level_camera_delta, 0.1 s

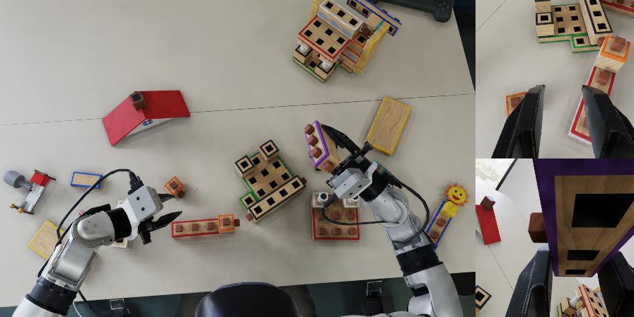R 142 724 278, -72 -18 67, 60 -65 47, 31. L -123 832 180, 73 55 40, 47 2 -88, 30. Camera 950, 0 95 31, 100 0 0

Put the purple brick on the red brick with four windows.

R470498499521496490486 L494479499497497492504
